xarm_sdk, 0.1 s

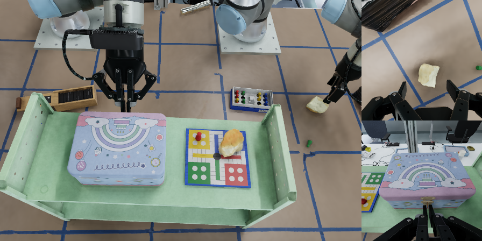R 596 -52 317, 70 -1 -71, -2 -100 0, 8. L 369 581 83, 0 0 -100, 89 -45 0, 81. Camera 889 38 807, -49 5 -87, 1 100 5
right.set_servo_cartesian([596.3, -52.4, 317.3, 179.9, -44.7, -0.8])
right.set_gripper_position(79)
left.set_servo_cartesian([368.7, 580.5, 83.4, -179.8, -0.1, 63.2])
left.set_gripper_position(782)

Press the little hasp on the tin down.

right.set_gripper_position(81)
left.set_servo_cartesian([372.7, 573.2, 46.9, -180.2, -0.1, 55.3])
left.set_gripper_position(778)
